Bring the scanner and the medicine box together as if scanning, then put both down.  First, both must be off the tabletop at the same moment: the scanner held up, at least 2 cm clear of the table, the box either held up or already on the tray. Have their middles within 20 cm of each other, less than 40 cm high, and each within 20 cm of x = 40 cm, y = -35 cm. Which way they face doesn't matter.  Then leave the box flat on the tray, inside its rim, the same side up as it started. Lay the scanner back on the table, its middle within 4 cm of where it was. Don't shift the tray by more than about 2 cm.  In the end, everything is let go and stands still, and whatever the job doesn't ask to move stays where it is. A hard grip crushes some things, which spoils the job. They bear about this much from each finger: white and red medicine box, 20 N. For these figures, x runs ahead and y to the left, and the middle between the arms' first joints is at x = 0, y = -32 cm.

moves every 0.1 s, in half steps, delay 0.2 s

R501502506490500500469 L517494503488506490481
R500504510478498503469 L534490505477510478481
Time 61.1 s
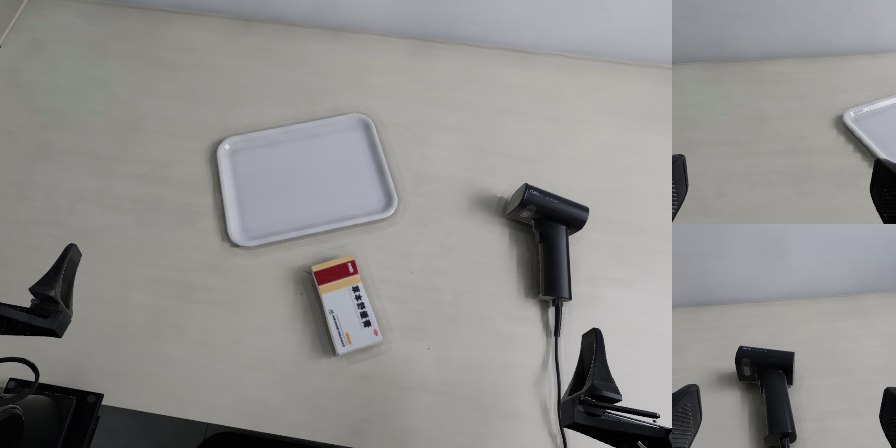C567 R572608263524522595597506475100 L417609291513528595598508484100

R501502516472498502483 L549482508468512472490
R500496520472496502500 L557480510462512467500
R501498522470496502500 L564482511458510468500
R501500524470494502500 L568484514457508470500
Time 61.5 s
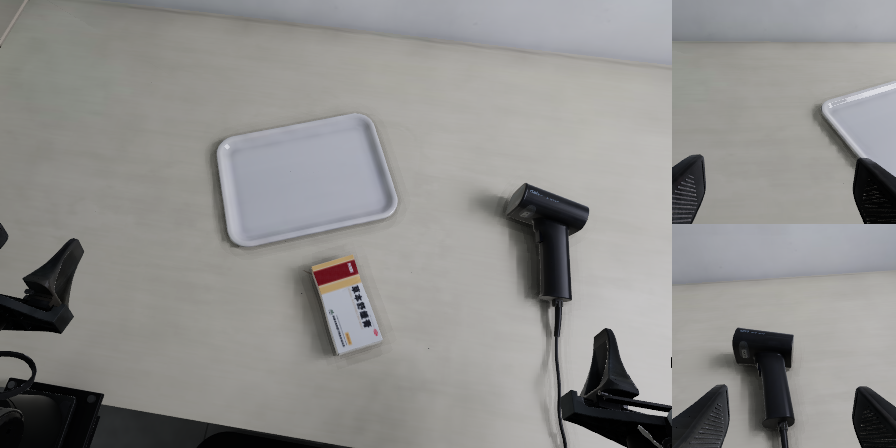C567 R573610264523533591597504474069 L422608292521538590598498478081

R502502528468494503500 L575488515454506475500
R502504530468494503500 L581490516452502477500
R501504533470494502500 L583494515454498485500
R501506535472494504500 L583498517457494491500
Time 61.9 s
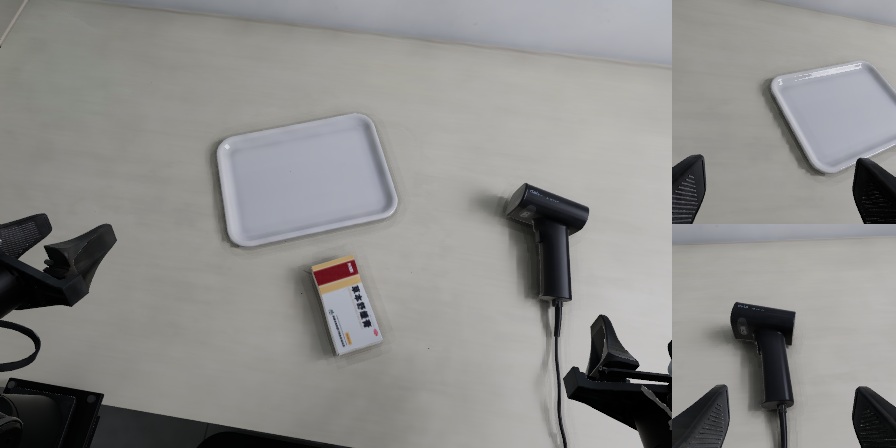C567 R573611268520550584597501476069 L434605294534555576594476476081

R501504526480496502500 L562500513468494494500
R503506524480496502500 L563506509471494496500
R503508526480494502500 L571510505469494498500
R502506528480494500500 L577512504467494501500
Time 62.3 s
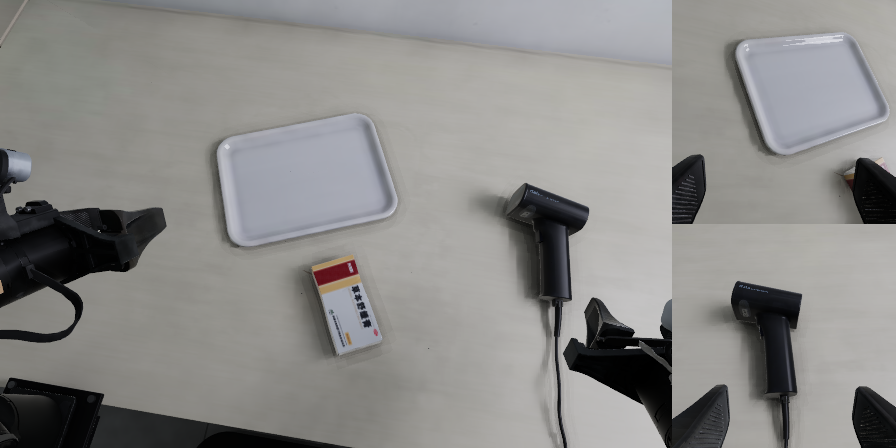C567 R573612272517562577598500478069 L446605296536569563593466484081

R502506528480494500500 L578514502470492504500
R504508528480498504500 L581520497473490506500
R504512528480496502500 L583524495473488508500
R503508522486496501500 L558518496481490506500
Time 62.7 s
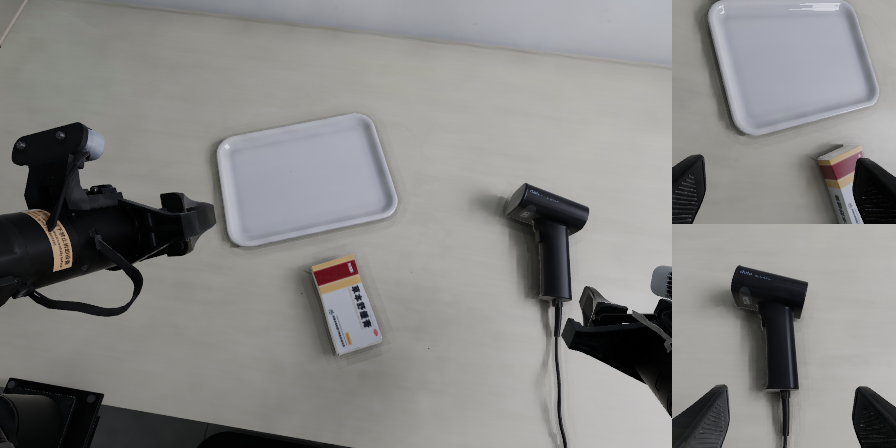C567 R574614276514571569598499481069 L459607297534579551593464493081

R503508522486496501500 L558520492483490508500
R503510526484496501500 L563524487484490510500
R502514530480494502500 L574530484482488512500
R501510524484494501500 L555522488488490511500
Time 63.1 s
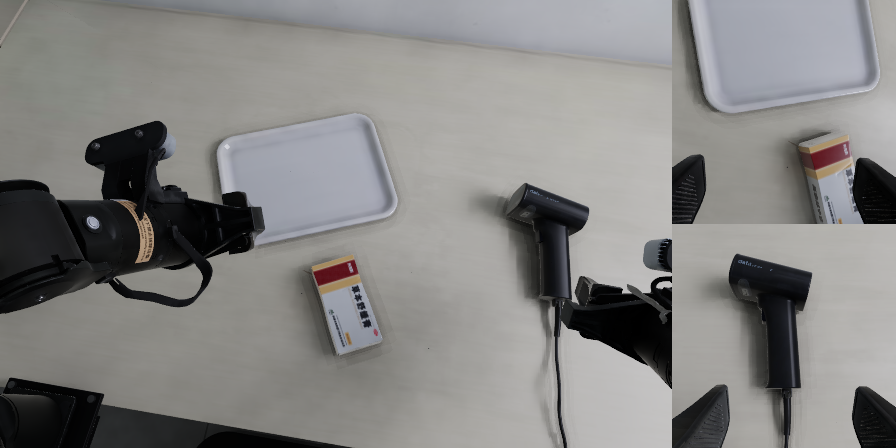C567 R574616279512577563598500482069 L470611296528586542595468503081

R503512522484494499500 L554526483490488510500
R503518524482494500500 L559532477490486512500
R502518528482494500500 L568538471491484514500
R503514522486494501500 L549528479492488512500
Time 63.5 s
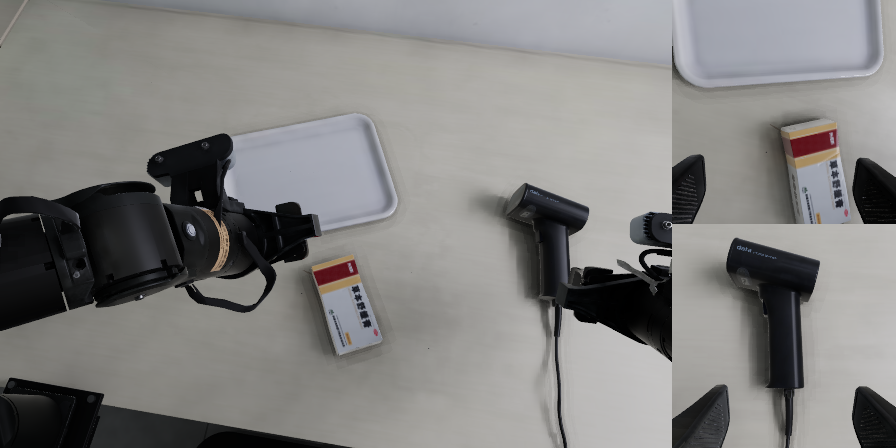C567 R574620283509583554599500484069 L481615293521591536596473511081

R503516522486494501500 L546530476495488513500
R501520524482494502500 L549534469497488515500
R502522528482494502500 L554540464497484515500
R501516522486496503500 L543532471499488513500
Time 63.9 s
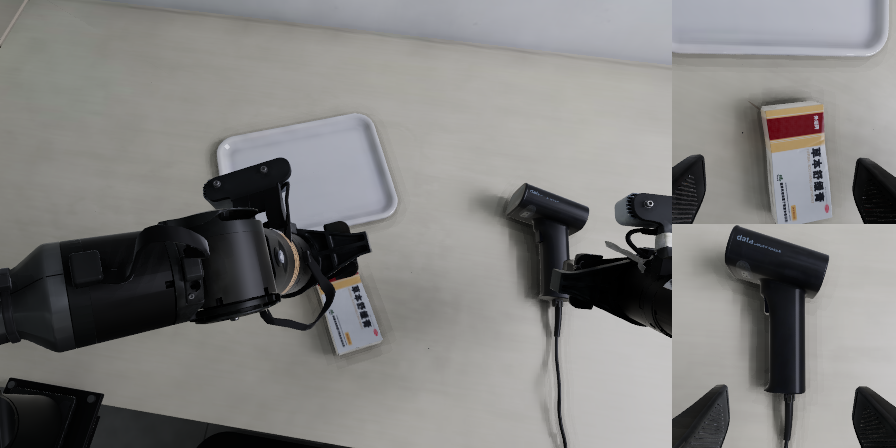C567 R575623286507588547599499487069 L491621289514593533596480518081

R502516520486496503500 L531528475500488510500
R502514518488496501500 L526524476502490510500
R499514516488494501500 L522522477504490509500
R499512515490496502500 L518518480504492509500
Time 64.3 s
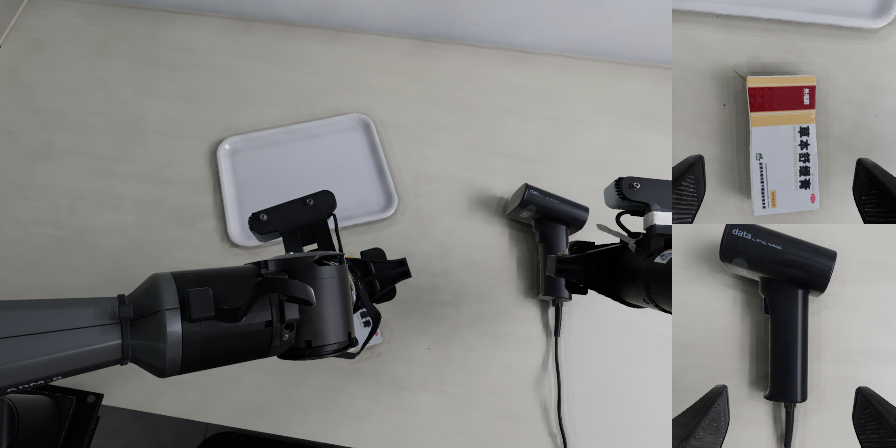C567 R575626290505591540599500488069 L499627283506594532596486524081

R501510512492496502500 L513514485504494507500
R500508510494496499500 L510512490502494508500
R500506510494496499500 L508510490501496506500
R500506508494496501500 L508510490503496505500
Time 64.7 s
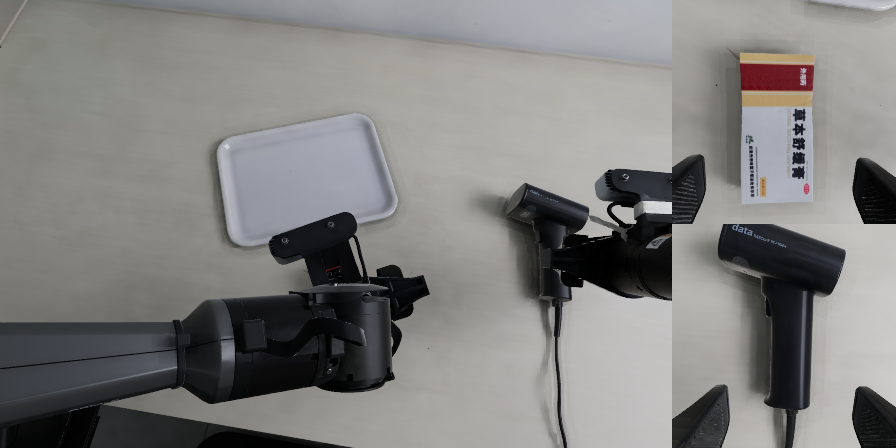C567 R575628291504593536599500489069 L502630280502594533595488528081

R502506508494498501500 L508510490503496505500
R500506508494496499500 L508510490503496505500
R500504508 L503508495501496506500
R499502506 L500504498
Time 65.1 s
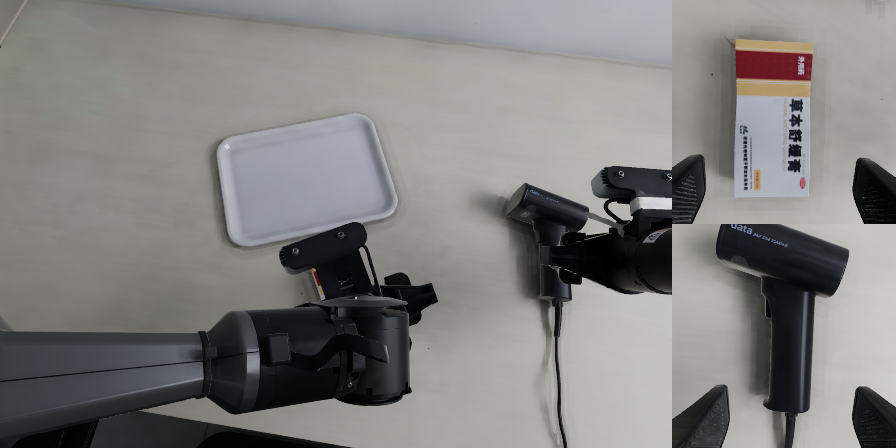C567 R575629292503594533600500490069 L504631278500594534595490530081

R501500504
hold
R501500504
hold
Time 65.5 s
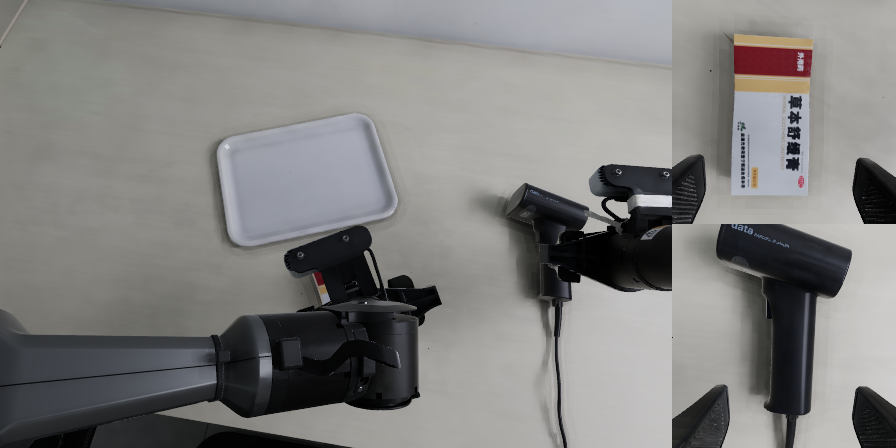C567 R575630293503594533600500491069 L505632278498594534595491530081

hold
hold
hold
hold
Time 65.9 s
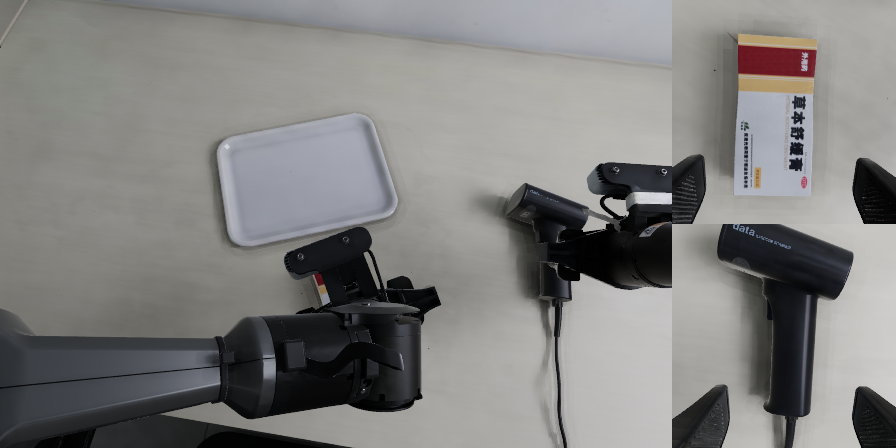C567 R575630293503595532600500492069 L504632278497594534595492531081

R502526512500502500500 L498522509499502506500
R505554523500504500500 L494546518497502515500
R507568533 L493562524495502515500
R507566531 L491560526497502513500
R505558523 L493550524498502509500
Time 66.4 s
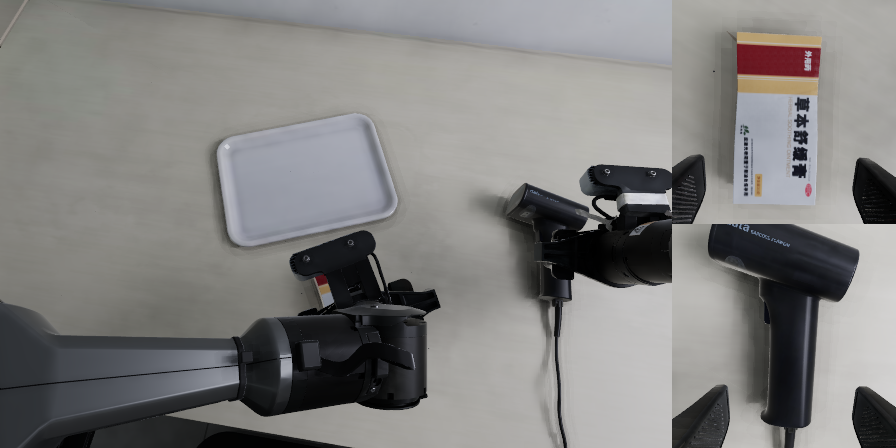C567 R576635295503595530600500491069 L504637278493594534595496530081

R503548516 L498538519
R501540512 L499532516
R500532508 L499526515
R499528506 L497526513
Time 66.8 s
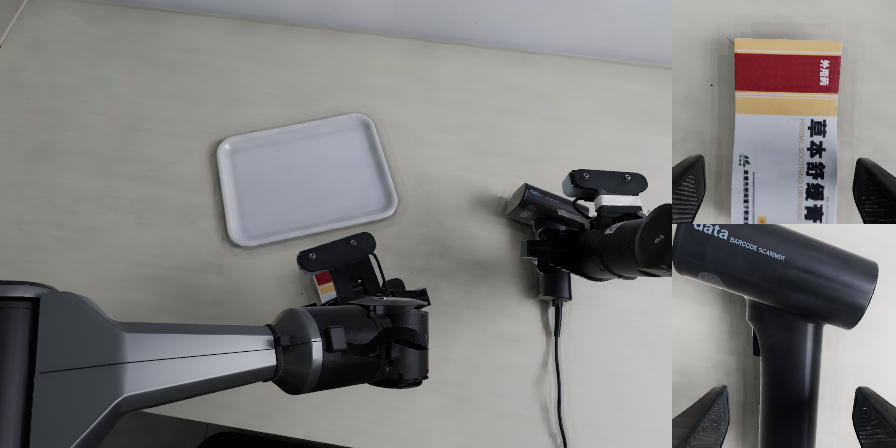C567 R577644299504595531600499491069 L503644281487594533595502530081

R499524504 L496522511
R499522504 L496522511
R498520502 L494520509
R498520502 L494520509
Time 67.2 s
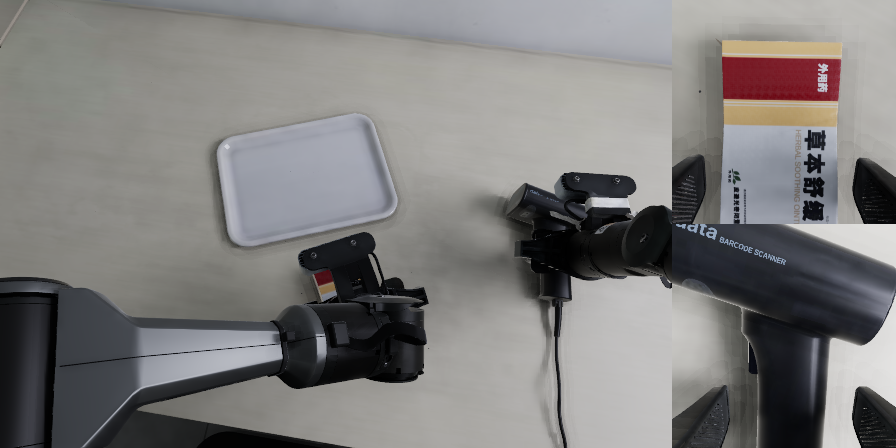C567 R577648301504595531600499491069 L503647283488594533596502529081

R500516502 L494518509
R500512500 L496514509
R500506500 L495510507
R500504498 L497506505
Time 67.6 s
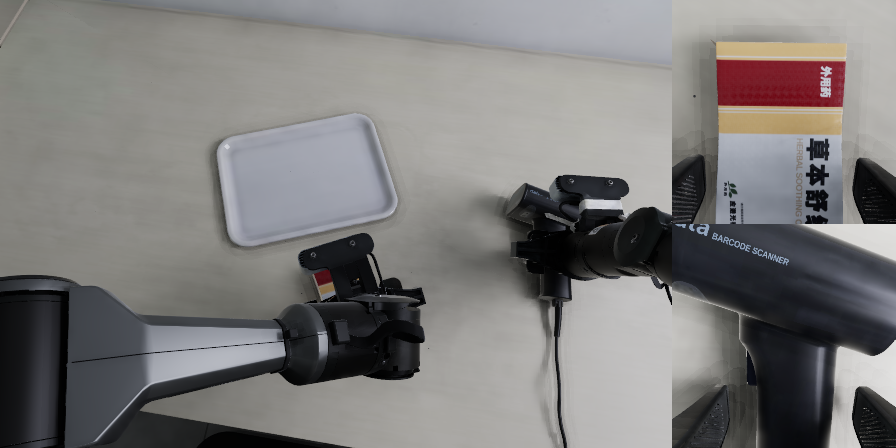C567 R577651301504595531600499491069 L503650283488594533596502529081

L497506505
L497506505
L497506505
L497504505
L497504503
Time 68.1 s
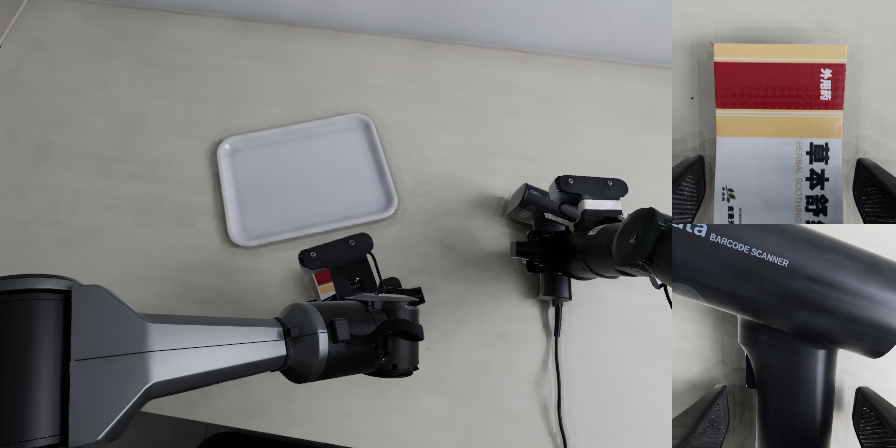C567 R577651302504595531600499491069 L503650284488594533596502529081

hold
hold
hold
hold
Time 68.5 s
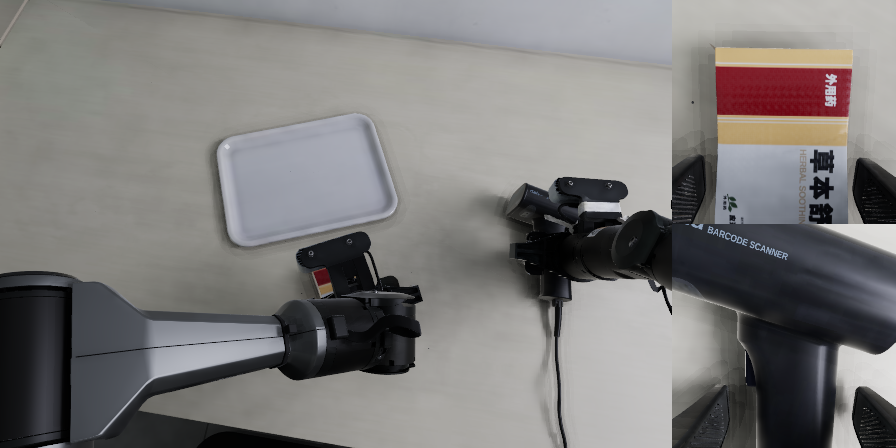C567 R576652301504595531600499490069 L502651284488594532596502529081

R500500500500502502495 L500498500498500500495
R500500500500502502495 L500498500498500500495
R500500500500500500492 L500498500500500500492
R502500500500500500492 L502498498500500500492
R502500500500500500492 L502498498498500500492
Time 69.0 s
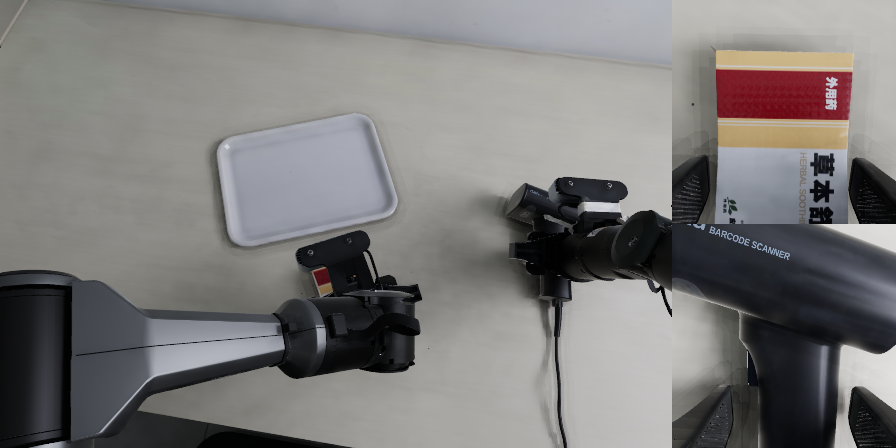C567 R576652301503595532600500490064 L502651284488594532596502529075

R502500500500502500492 L502500498498500500492
R502500500500500500492 L502500498500500500492
R502500500500502500492 L502498498500498500492
R502500500500500500492 L502498498500498500492
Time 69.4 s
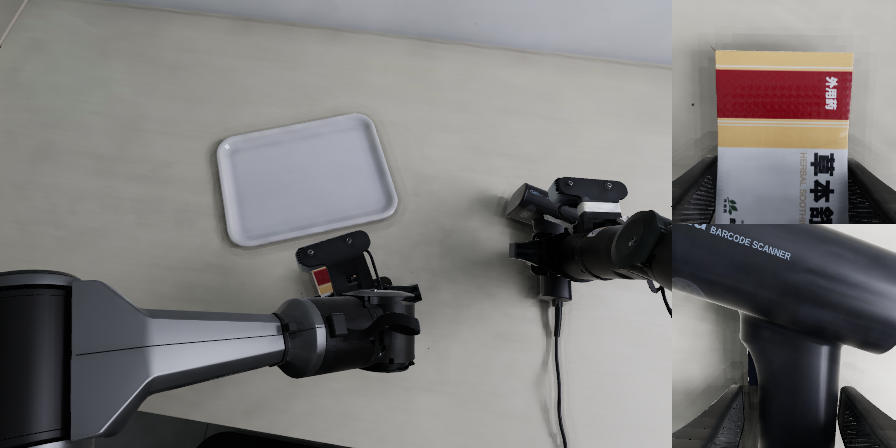C567 R576652301503595532600500490051 L502651284488594532596502529063

R502500500500502500492 L502500500500500500492
R502500500500500500492 L500500498500500500493
R502500500500500500495
R502500500500500500495
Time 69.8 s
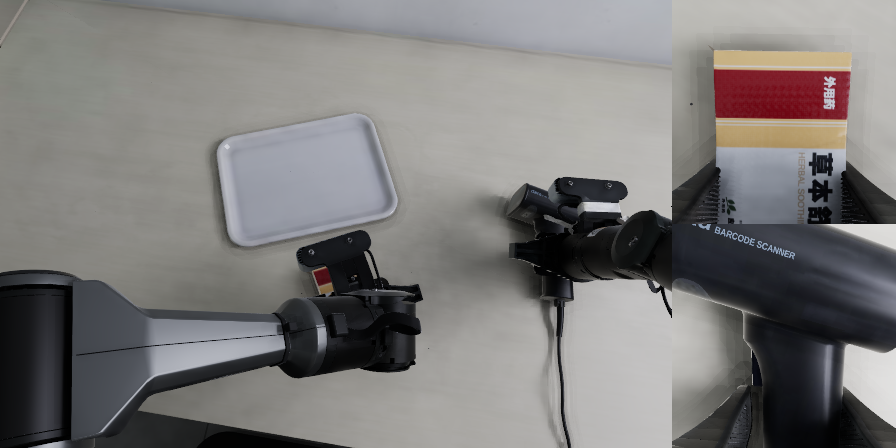C567 R576652301503595532600500490044 L502651284488594532596502529054

R502500500500500500506
R500474502 L498472502500500500506
R498448502 L499442504
R470424512 L491420535500502500500
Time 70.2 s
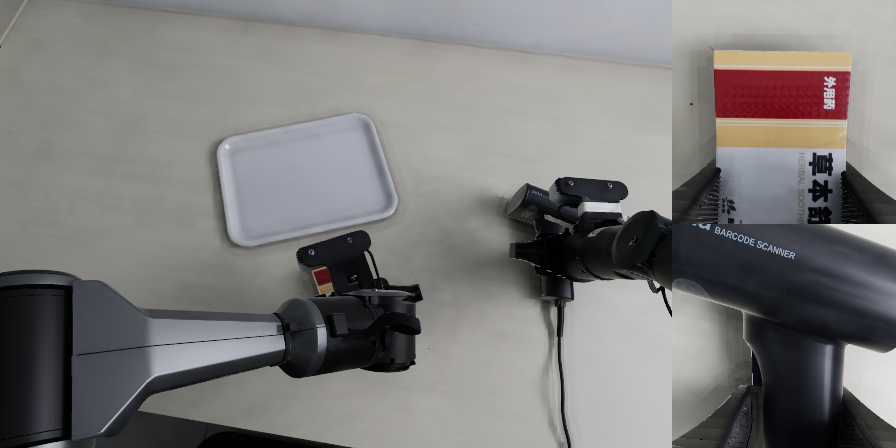C567 R576652301503595532599500490044 L502651284488594532596502529054

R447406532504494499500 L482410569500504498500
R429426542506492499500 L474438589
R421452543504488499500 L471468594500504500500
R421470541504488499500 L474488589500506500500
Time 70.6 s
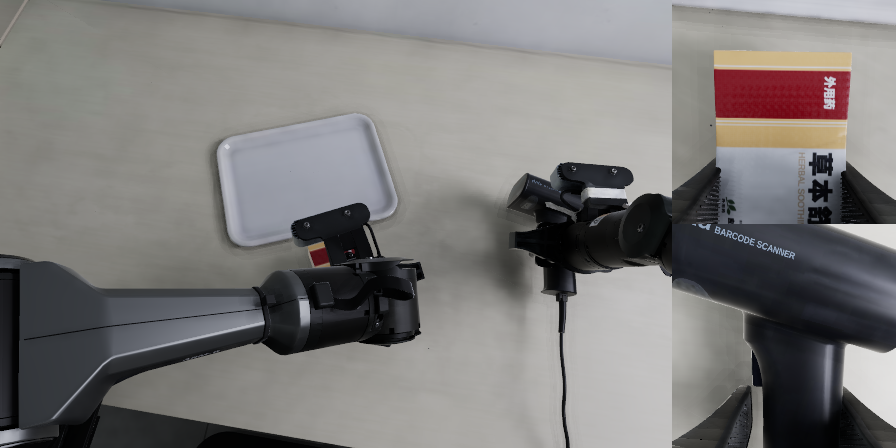C567 R572643302502595530600501490044 L501640290488594532596503529055

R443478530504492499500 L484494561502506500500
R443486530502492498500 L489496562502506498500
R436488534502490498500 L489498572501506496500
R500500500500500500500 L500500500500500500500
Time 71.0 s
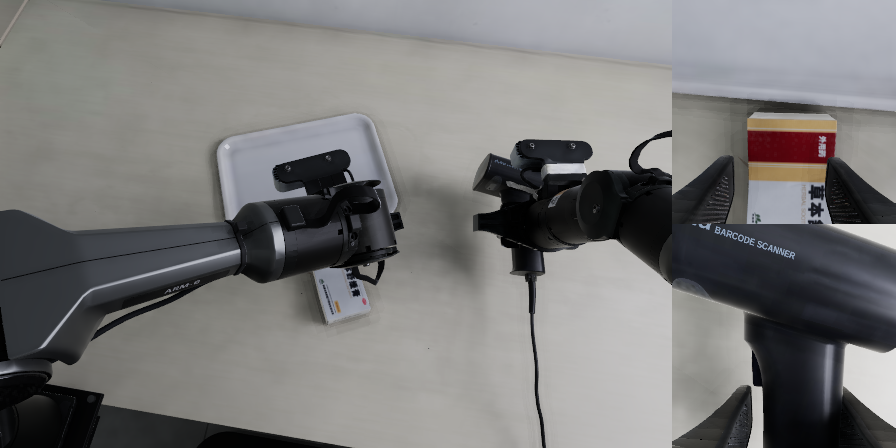C567 R561640307501595531600500496044 L495637303486594531596505528051

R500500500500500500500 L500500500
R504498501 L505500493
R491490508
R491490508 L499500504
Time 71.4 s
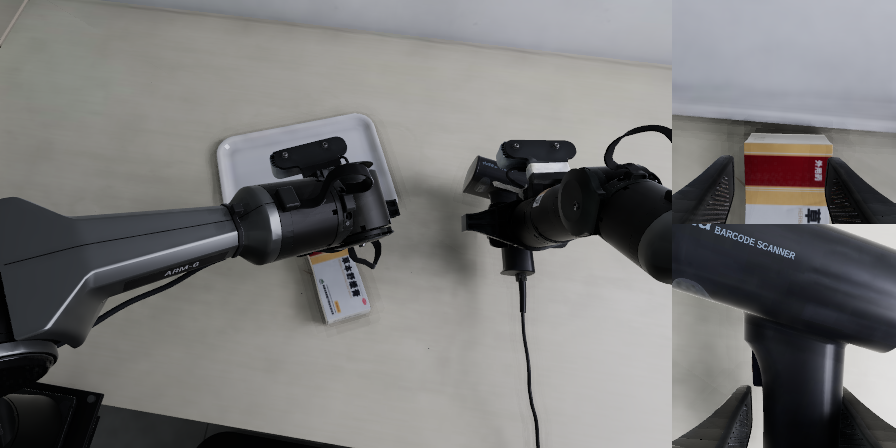C567 R558641307501596528600499497044 L495637306487594531596504527051

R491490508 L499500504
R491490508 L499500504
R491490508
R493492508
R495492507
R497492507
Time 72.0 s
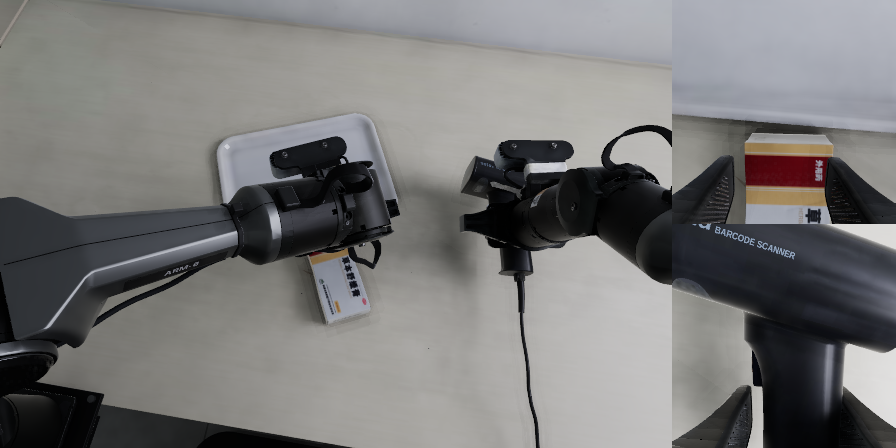C567 R558641307501596528600499498044 L495637306487594531596504528051

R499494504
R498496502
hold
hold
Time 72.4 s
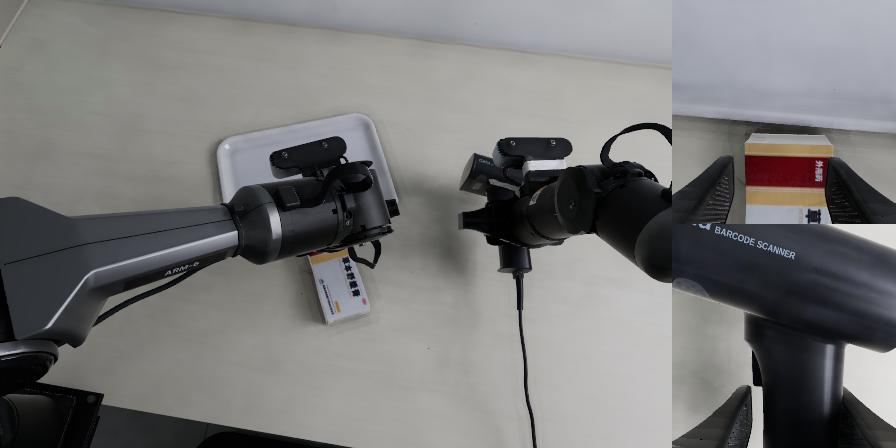C567 R557641308501596529600499498044 L495637306487594531596504528051

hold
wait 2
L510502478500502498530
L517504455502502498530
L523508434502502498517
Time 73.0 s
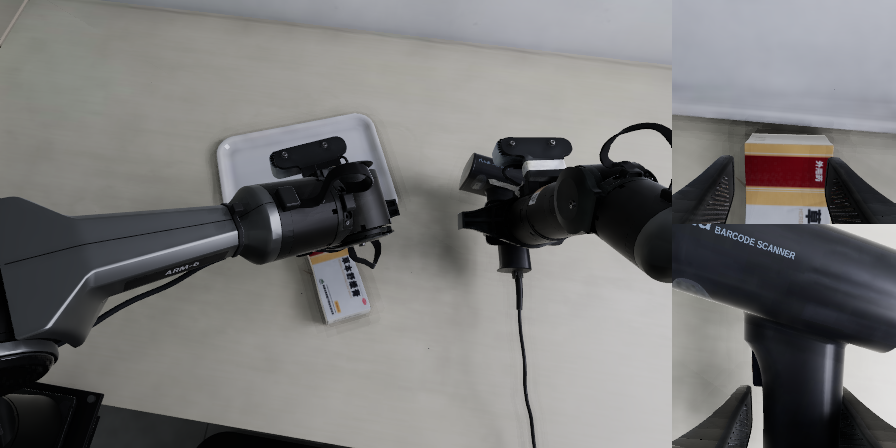C567 R557641308501596529600500498044 L495637306487594531596504528057

L528510418
L521504443501502496500
L513518465
L506532480
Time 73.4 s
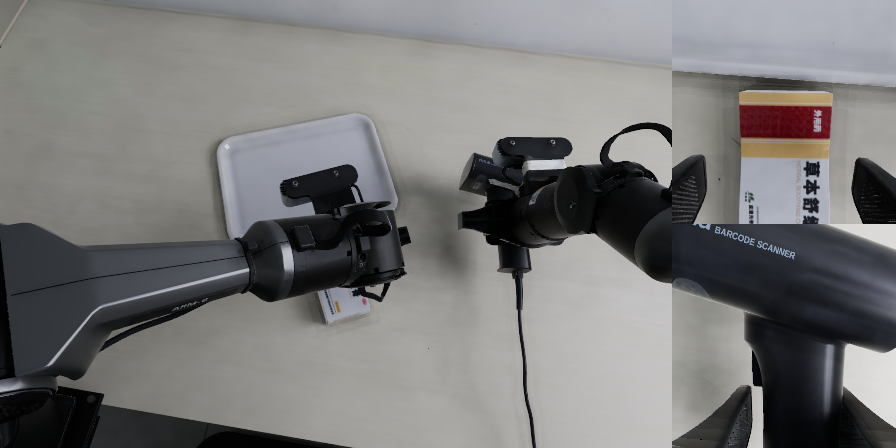C567 R557640308501596529600500498044 L498639297487594531596504527080

L505540485
L504530489
L501528494
L498526500
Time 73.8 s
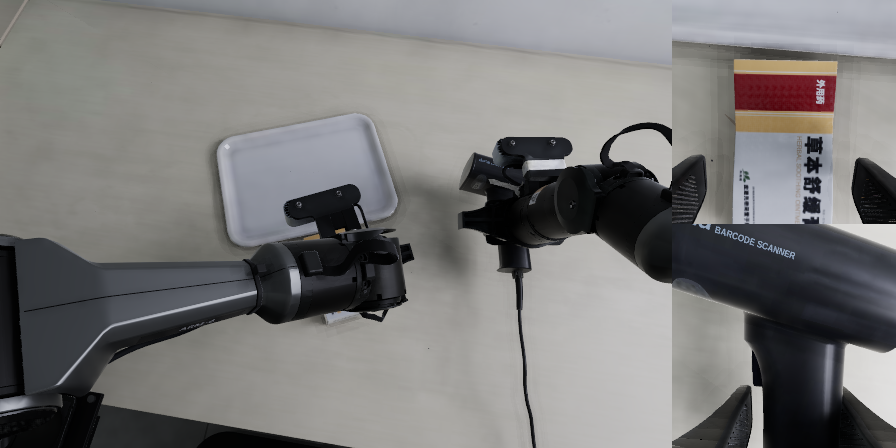C567 R557640308501596529600500498044 L499643294489594531596503528080

L497526503
L497526503
L497522503
L497522503
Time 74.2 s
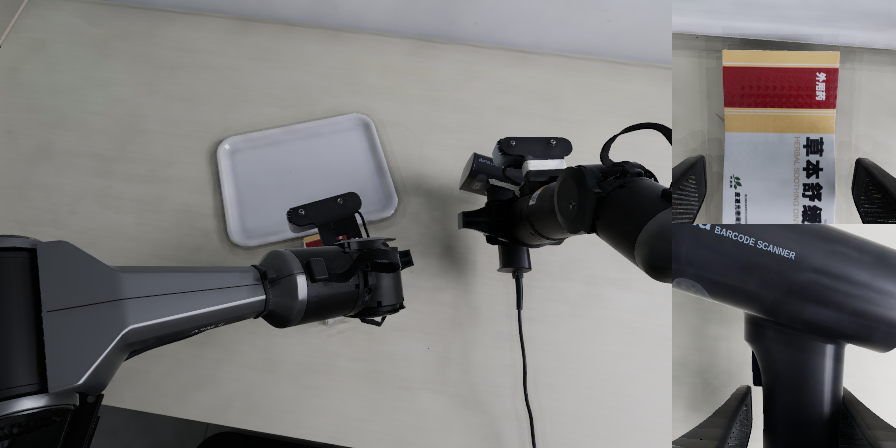C567 R557640308501596529600500498044 L500647294489594531596502527080

L495522505
L495518505
L495512503
L494508501
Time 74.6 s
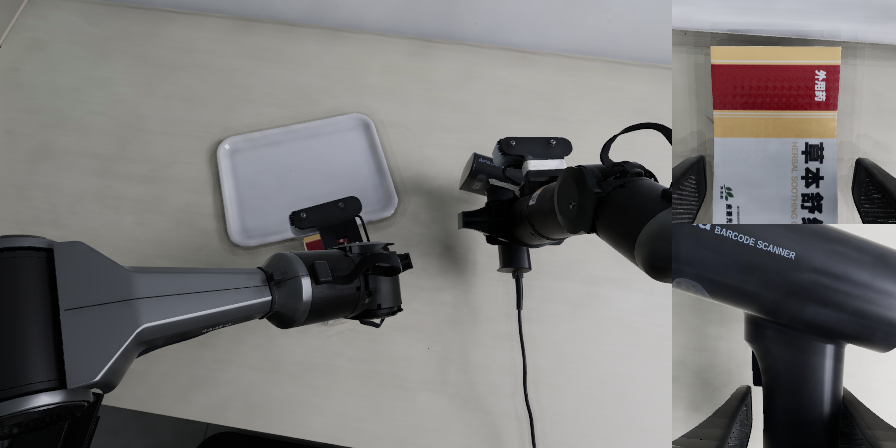C567 R557640308501596529600500498044 L500649294489594531596502527080

L494506501
L494506501
L494506501
L496504501
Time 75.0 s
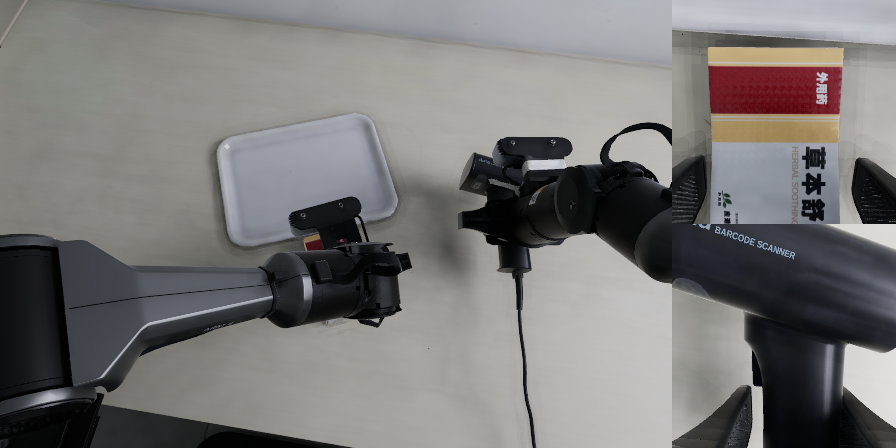C567 R557640308501596529600500498044 L500650294489594531596502527080

hold
hold
hold
L500500500500500500495
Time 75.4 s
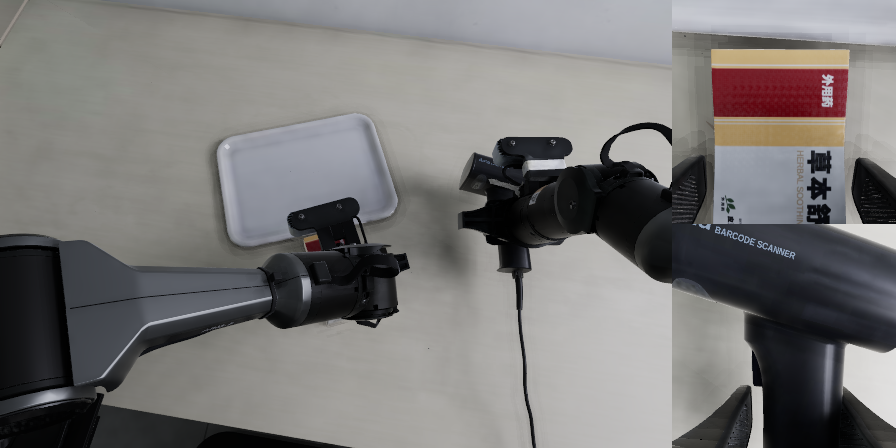C567 R557640308501596529600500498044 L499651295489594532596502526080

L500500500500500500495
L500500500500500500492
L500500500500500500492
L500500500500500500492
L500500500500500500492
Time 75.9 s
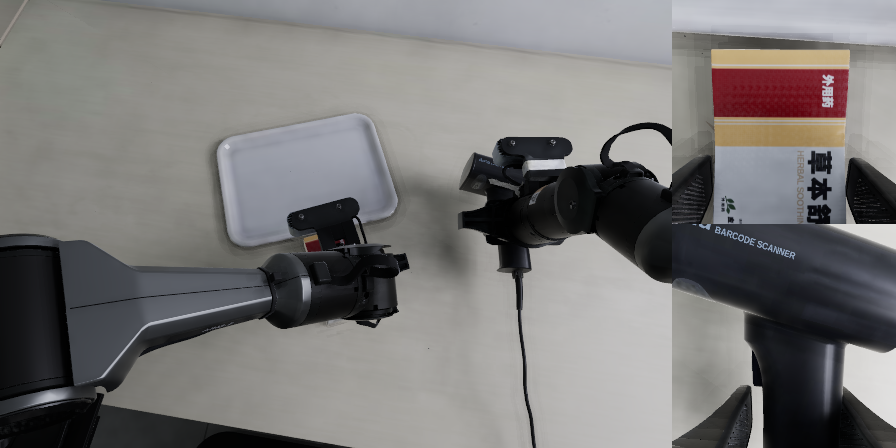C567 R557640308501596529600500498044 L499651295489594532596502526071

L500500500500500500492
L500500500500500500492
L500500500500500500492
L500500500500500500492
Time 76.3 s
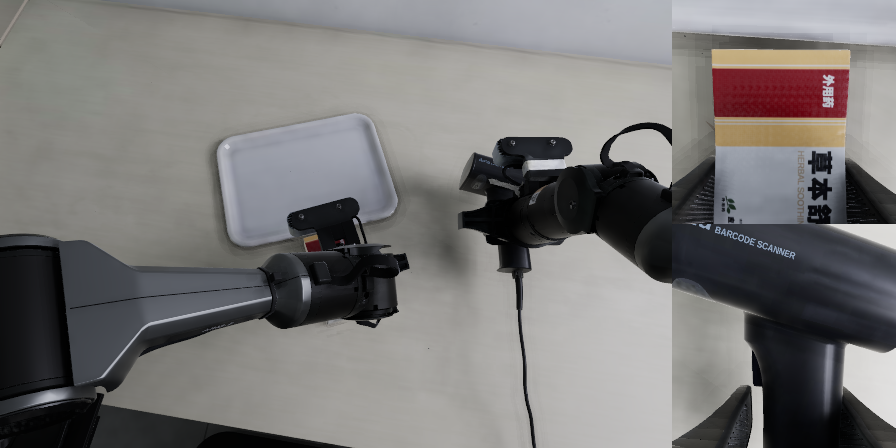C567 R557640308501596529600500498044 L499651295489594532596502526060

L500500500500500500494
hold
hold
hold
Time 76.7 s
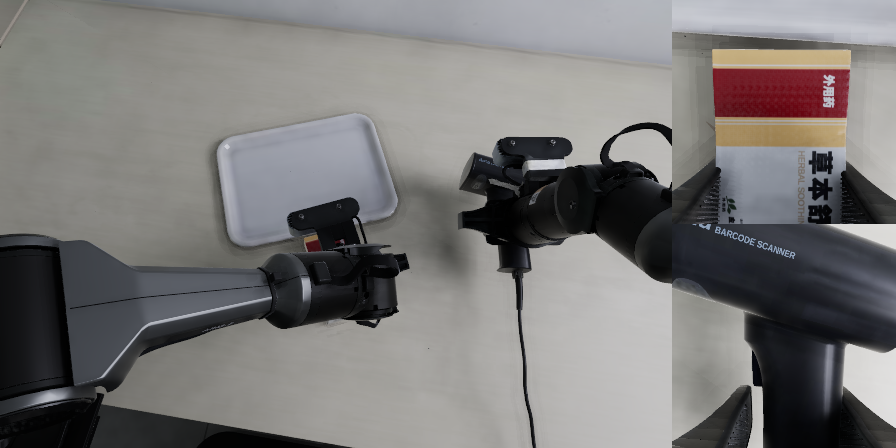C567 R557640308501596529600500498044 L499651295489594532596502526054

L500500500500500500506
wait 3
R491492506 L498470502
R482486510 L499442504
R468488515 L491428526
R463492518500496500500 L488424548500502498500
R459496521 L484430559
R457504521500492498500 L482452569498504498500
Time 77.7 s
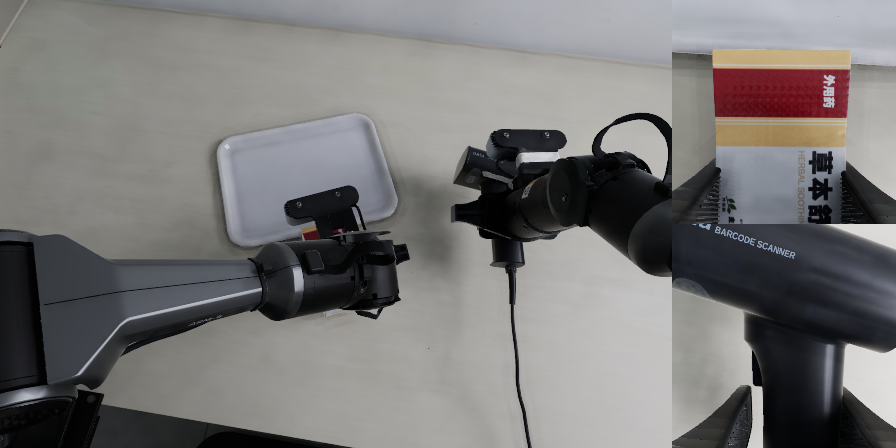C567 R554638310500595530600500498044 L498645297489594532596503526054

R459510519500492498500 L481470574
R457512519499492496500 L480482578
R470512514497494497500 L487490556
R471510516498494498500 L489494555500504498500
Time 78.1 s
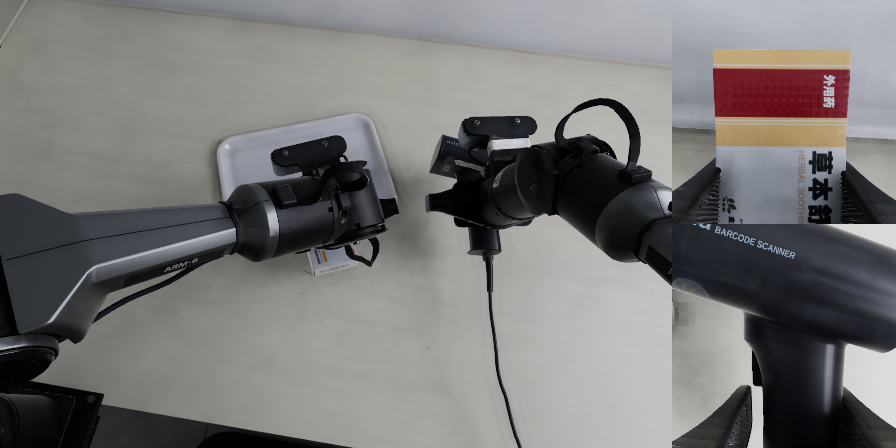C567 R546637313499595531600500502044 L494638310489594532597502525054

R467510517500492498500 L489496564500506498500
R463510520500492498500 L489494572499506496500
R469510517500494498500 L492494561
R474510514 L498492549
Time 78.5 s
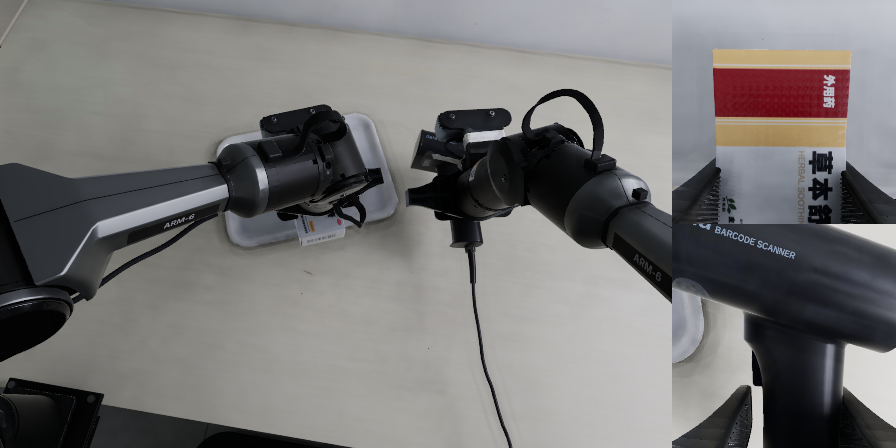C567 R540637316498595531600500506044 L490639320488594532597504524054

R482510510498496498500 L502492540
R486510509 L502492536
R488510509499496496500 L501492533
R489510506 L503492526500504498500
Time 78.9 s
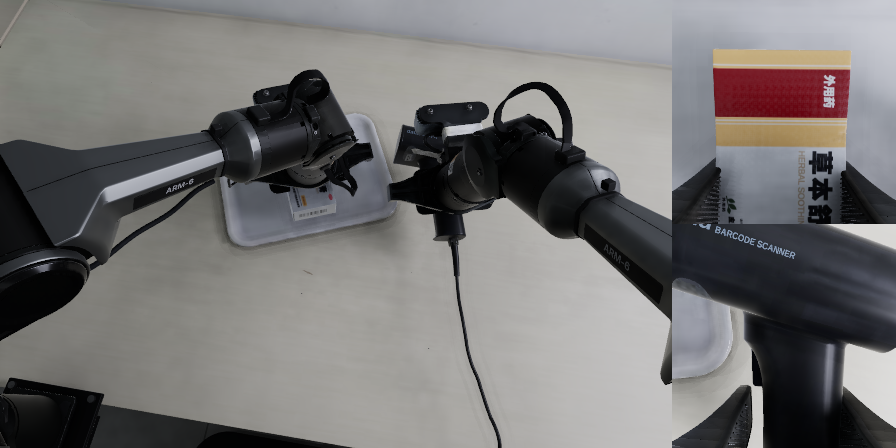C567 R535637318497595532600500508044 L488639329489594531597504523054

R491510506500496498500 L505492522
R493510506 L504492518
R495510505 L504492518
R493510506 L504492518
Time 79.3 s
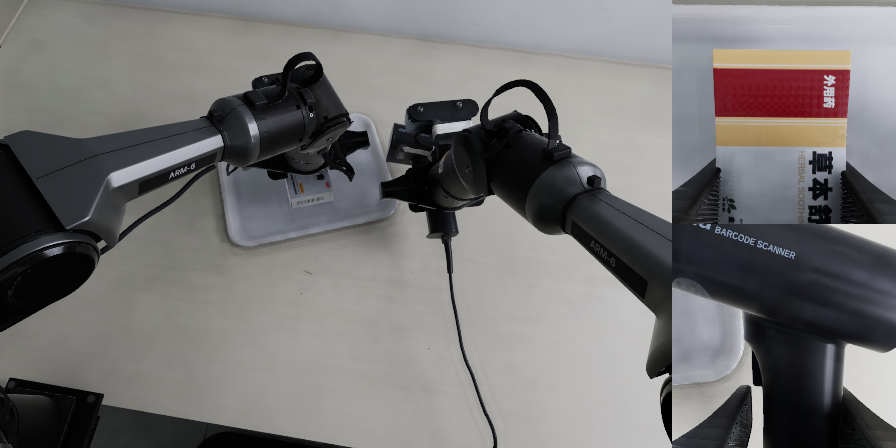C567 R533637319497595532600500510044 L487639333490594532598504521054

R493510504 L503492516
R497510503 L504492509
R500510502 L505492503
R502510502 L506492501
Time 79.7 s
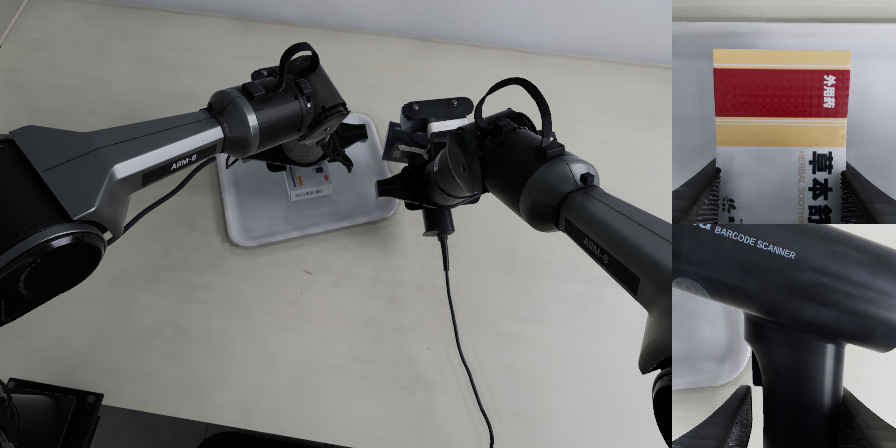C567 R531637320497595532599500511044 L487639336490594532598503521054

R502510502 L508490498
R502510502 L508490498
R502508500 L508490498
R502504500 L506492499
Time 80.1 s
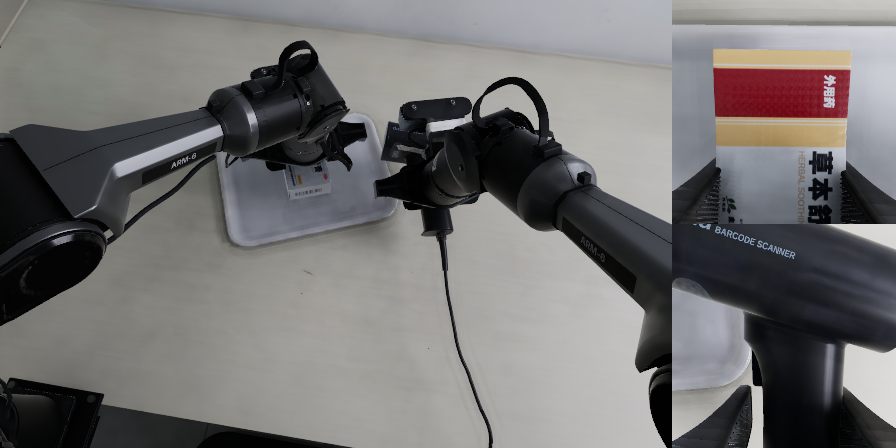C567 R531638320497595532599500511044 L487639337490594532598503521054

L502496500
hold
hold
hold
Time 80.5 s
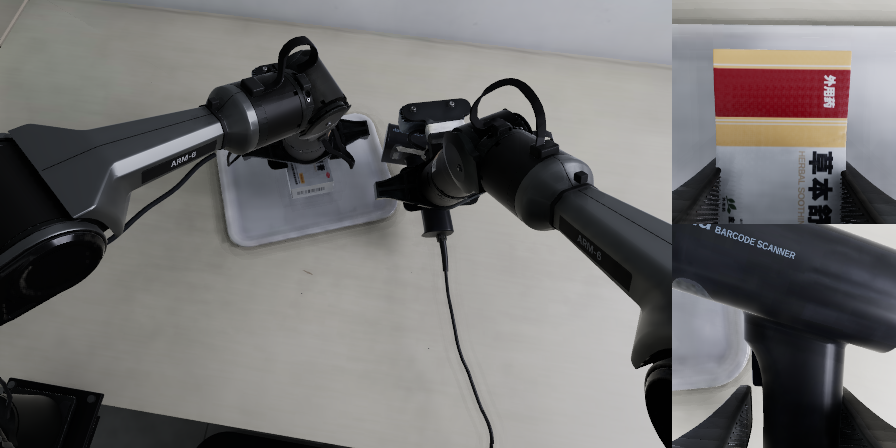C567 R531638320497595531599499511044 L488638337491594532598502521054

hold
hold
hold
hold
hold
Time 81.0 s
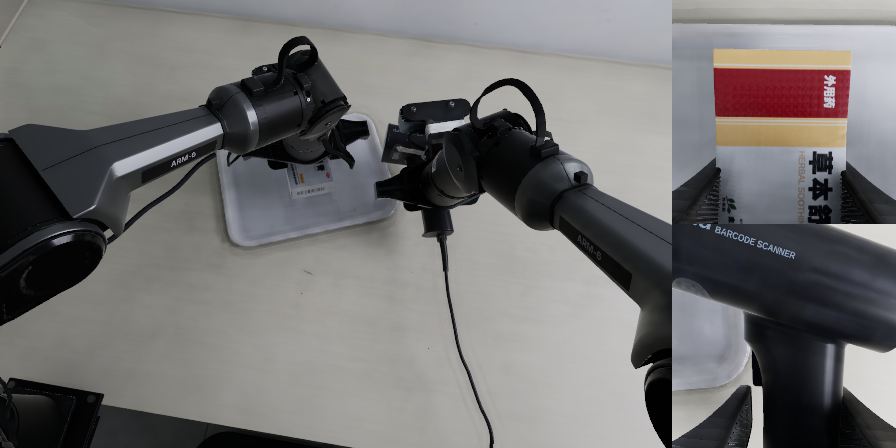C567 R531638320497595531599499511044 L488638337491594531598502521054

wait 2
R529502490500502500500 L500504500
R557502478500506500500 L500508498
R560502475500506500500 L500510498
R568498473502508502500 L500516498
R572496473502510502500 L497522497
R574496472502510502500 L500524498
